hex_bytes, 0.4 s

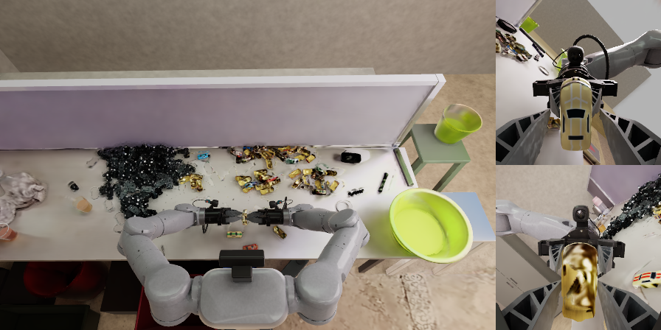R -18 1211 470, -100 0 -1, 0 71 71, 30. L -47 1210 472, 100 0 0, 0 -71 -71, 45. Camera 1333, -1 85 52, 100 1 0

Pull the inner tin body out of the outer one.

800800800800800800FFF8037FF81A800800800722
